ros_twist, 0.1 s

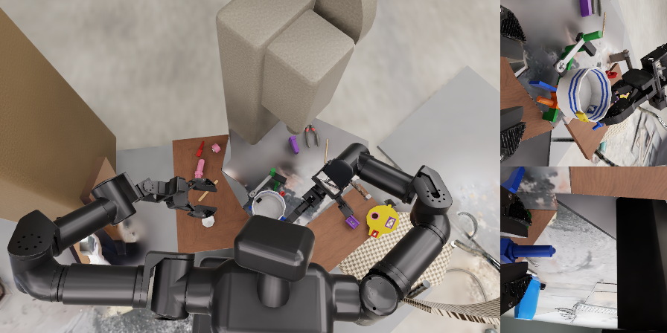R 222 -67 120, -63 61 -49, -38 31 87, 29. L 279 181 182, 8 -82 -57, -100 -9 0, 54. Camera 20 58 1302, 32 1 -95, 6 -100 1

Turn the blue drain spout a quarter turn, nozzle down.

right_twist: {linear: {x: 0.000, y: -0.001, z: 0.006}, angular: {x: 0.00, y: 0.00, z: 0.00}}
right_gripper: {position: 0.026}
left_twist: {linear: {x: 0.000, y: 0.000, z: 0.000}, angular: {x: 0.00, y: 0.00, z: 0.00}}
left_gripper: {position: 0.055}
